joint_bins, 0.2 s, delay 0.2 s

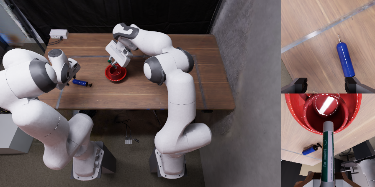R joints 11 41 14 -89 42 107 99, 550 123 190, -48 62 -62, -79 -61 0, 17. L joints 60 9 -40 -146 19 154 -12, 439 391 140, 3 5 -100, 87 -49 0, 53. Camera -179 -43 1112, 47 -2 -88, -2 -100 2

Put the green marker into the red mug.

128 128 128 129 128 128 128 8 128 128 128 128 128 128 128 176
